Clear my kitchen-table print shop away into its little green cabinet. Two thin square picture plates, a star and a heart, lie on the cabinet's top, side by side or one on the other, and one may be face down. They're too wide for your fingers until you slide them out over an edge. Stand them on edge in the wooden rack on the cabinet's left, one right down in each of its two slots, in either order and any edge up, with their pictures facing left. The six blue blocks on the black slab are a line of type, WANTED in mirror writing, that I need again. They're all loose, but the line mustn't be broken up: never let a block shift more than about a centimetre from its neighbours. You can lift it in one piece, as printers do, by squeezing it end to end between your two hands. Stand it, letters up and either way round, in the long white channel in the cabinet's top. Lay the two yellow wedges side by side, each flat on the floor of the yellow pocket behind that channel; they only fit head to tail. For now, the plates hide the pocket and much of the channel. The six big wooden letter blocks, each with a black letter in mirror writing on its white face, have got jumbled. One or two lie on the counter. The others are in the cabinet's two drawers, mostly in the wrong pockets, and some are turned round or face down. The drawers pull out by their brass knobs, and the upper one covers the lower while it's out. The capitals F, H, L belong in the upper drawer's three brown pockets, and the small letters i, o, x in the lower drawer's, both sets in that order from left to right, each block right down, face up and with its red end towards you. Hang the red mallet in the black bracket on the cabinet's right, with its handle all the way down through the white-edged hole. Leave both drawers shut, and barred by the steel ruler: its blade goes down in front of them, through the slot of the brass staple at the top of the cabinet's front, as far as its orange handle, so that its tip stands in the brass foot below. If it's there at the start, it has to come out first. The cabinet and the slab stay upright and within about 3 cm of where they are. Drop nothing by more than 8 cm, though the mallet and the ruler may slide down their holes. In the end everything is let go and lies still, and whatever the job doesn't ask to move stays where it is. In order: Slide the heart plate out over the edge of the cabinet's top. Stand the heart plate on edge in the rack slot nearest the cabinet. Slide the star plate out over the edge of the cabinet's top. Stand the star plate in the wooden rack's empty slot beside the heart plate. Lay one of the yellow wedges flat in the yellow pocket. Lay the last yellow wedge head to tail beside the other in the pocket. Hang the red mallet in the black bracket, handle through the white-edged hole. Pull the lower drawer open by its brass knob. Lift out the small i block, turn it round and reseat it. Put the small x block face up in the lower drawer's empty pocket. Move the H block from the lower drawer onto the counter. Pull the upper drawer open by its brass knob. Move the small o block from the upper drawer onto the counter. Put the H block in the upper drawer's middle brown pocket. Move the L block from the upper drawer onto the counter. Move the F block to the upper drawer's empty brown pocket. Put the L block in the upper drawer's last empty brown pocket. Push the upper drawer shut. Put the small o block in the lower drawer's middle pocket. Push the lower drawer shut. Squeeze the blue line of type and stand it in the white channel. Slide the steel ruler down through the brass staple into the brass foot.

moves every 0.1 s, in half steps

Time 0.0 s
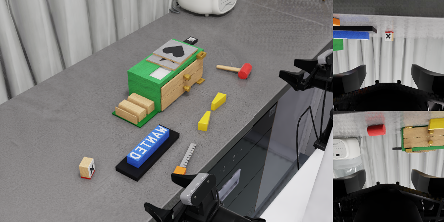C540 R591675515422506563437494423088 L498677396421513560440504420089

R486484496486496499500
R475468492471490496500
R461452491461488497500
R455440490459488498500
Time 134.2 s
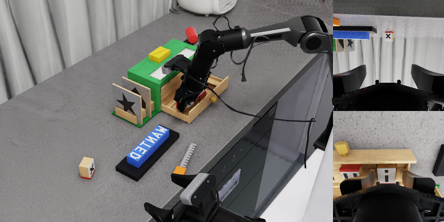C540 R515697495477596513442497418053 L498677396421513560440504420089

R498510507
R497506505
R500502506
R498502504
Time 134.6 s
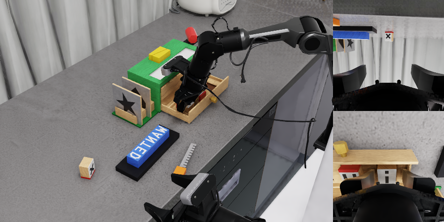C540 R514698496477596514443498418053 L498677396421513560440504420089

hold
hold
hold
hold
hold
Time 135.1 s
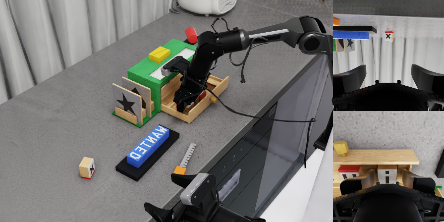C540 R514698496477596514443498418053 L498677396421513560440504420089

R500498500500500500460
R500498500500500500460
R500498500500500500462
R499498496498500501468
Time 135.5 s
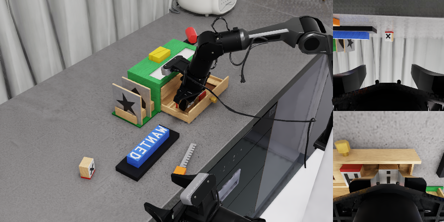C540 R515698497477596514442499418033 L498677396421513560440504420089

R499498496498500501468
R499498496498500501468
R500474497
R500450497500500503490
R503436495501490507490
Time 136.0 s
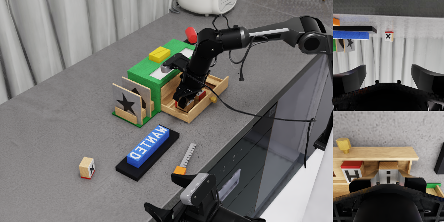C540 R514695496476596514443498418033 L498677396421513560440504420089

R508432491501482510490
R511426488502472514490
R513422487503466516490
R517422486504462517490
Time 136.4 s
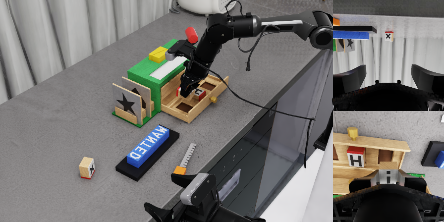C540 R515683494467594511457495410033 L498677396421513560440504420089

R516422484505460519490
R516424482507460520490
R515424480508460522490
R519430473508460522490
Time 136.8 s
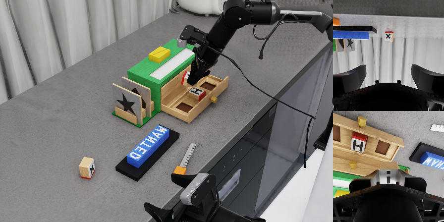C540 R518670491455589505480496402033 L498677396421513560440504420089

R525434468510458521490
R533472462509458511490
R539506457508456504490
R536544456506456492490
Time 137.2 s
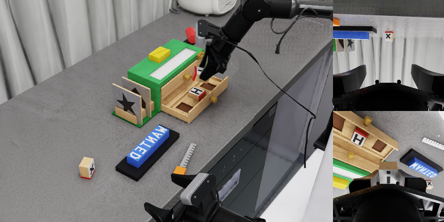C540 R525665487452587500504502400033 L498677396421513560440504420089

R531566459505458488490
R526574465504460486490
R522578471503460485490
R519578473503460485490
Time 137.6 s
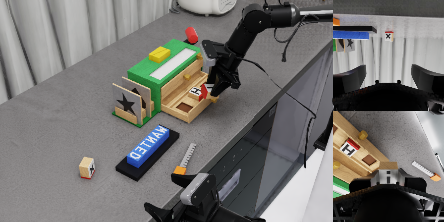C540 R531676483461592493528505404033 L498677396421513560440504420089

R519578476500462484490
R509560482498476488490
R507560486497478487490
R507558486495480488490
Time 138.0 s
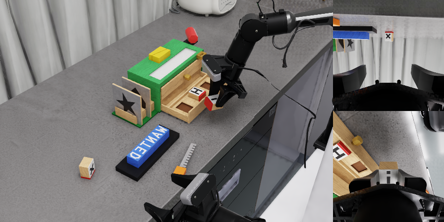C540 R533683481467594490543506410033 L498677396421513560440504420089

R508560488497480487490
R507550489495488488490
R507544489494490490490
R507542489492492491490
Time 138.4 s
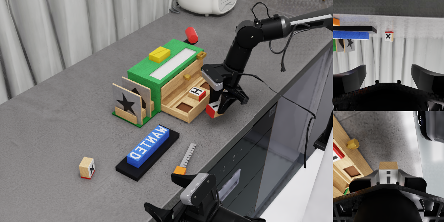C540 R534689480472595488554505416033 L498677396421513560440504420089

R507540489492492491490
R505538491492494491490
R507536489494494490490
R507538489494496490490
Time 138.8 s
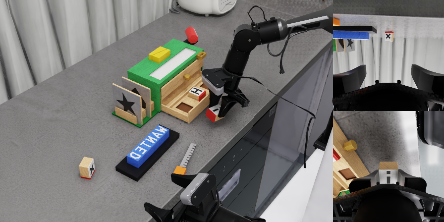C540 R535692480475596486558504419033 L498677396421513560440504420089

R507538489494496490490
R507532489494496492490
R508526488494498492490
R507522489492502494490
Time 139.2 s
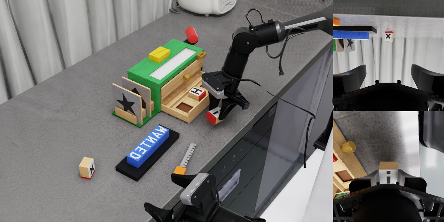C540 R535694480476596486561504421033 L498677396421513560440504420089

R507520489492504494490
R507518489492504494490
R505518488492504494490
R505514491492502494490
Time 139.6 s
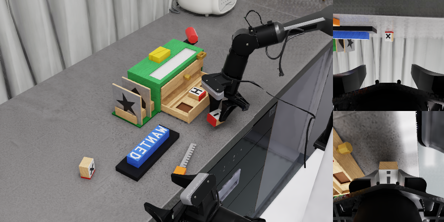C540 R535696479477596484560501420033 L498677396421513560440504420089

R503510495496502495490
R503506497
R504502499
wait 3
R503510500
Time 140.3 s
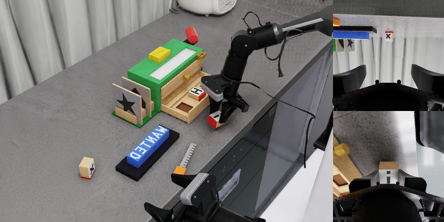C540 R536697479478596483560500420033 L498677396421513560440504420089

R503518500
R501524502
R498526501
R497516503
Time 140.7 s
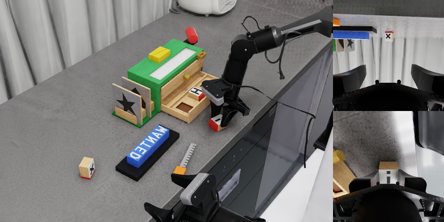C540 R537700479480597483559498419033 L498677396421513560440504420089

R496508501
R496504501500498503515
R496504501500498503515
R496504501500498503512
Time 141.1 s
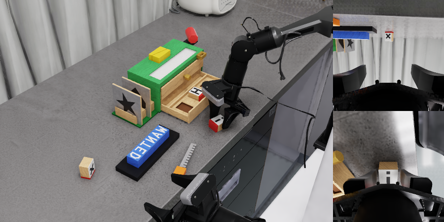C540 R537701479479596483559499420046 L498677396421513560440504420089

R497502503
hold
hold
hold
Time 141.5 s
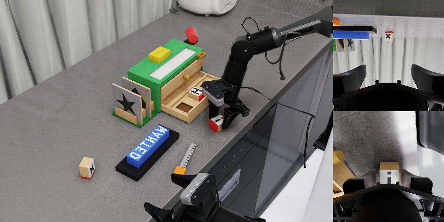C540 R537701479479596483560499420047 L498677396421513560440504420089

R501482502 L509502516489510493500
R503466503 L514504532478522490500
R505450503 L520502546469530484500
R507438505 L521496550467532486500
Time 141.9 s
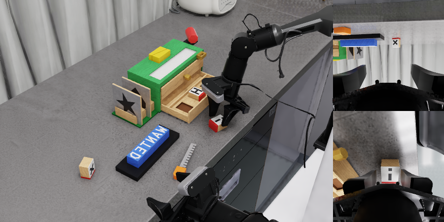C540 R536698479479596482560499420047 L501678401430525567431499428089

R521440525501518507500 L522494552466532487500
R533446543502534512500 L522496552464532488500
R540454557503544513500 L524496553463534490500
R543462563503548516500 L524496553462534492500
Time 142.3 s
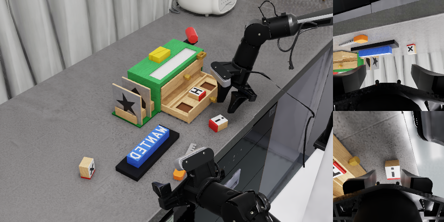C540 R542689485472595487546501411047 L505678409445543571419491443089

R541468567503548516500 L525496555462536492500
R541470570503550516500 L529496556465536493500
R539472572503550516500 L532496560467538491500
R540474573504550517500 L535496560467538491500
